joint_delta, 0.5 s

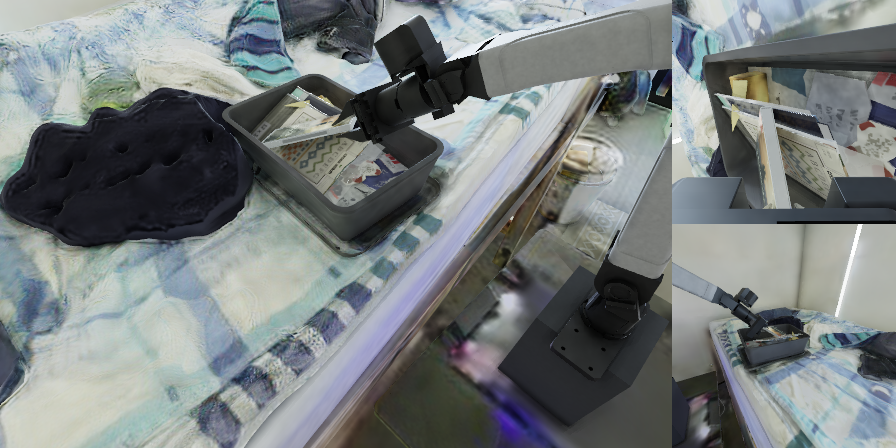R joints 8 99 68 -12 8 103, 482 88 173, 73 -3 -68, -67 12 -73, 17. Camera 63 497 612, 47 -45 -76, -69 -73 0

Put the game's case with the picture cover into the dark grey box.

R488547547321493499534
